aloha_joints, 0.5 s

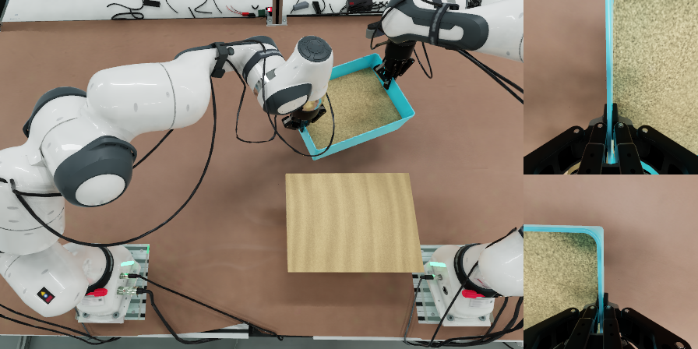R joints 11 26 7 -98 -2 107 -4, 553 -346 171, -27 -5 -96, 36 -93 -6, 5. L joints -40 37 -19 -86 12 122 -84, 404 -69 172, 1 -3 -100, 36 -93 4, 5. Camera -36 34 1033, 32 2 -95, 0 -100 -2
[-0.696, 0.640, -0.329, -1.496, 0.215, 2.135, -1.460, 0.06, 0.189, 0.454, 0.122, -1.708, -0.031, 1.873, -0.067, 0.06]

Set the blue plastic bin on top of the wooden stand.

[-0.683, 0.564, -0.350, -1.449, 0.181, 2.031, -1.433, 0.00, 0.184, 0.362, 0.127, -1.671, -0.010, 1.750, -0.064, 0.00]
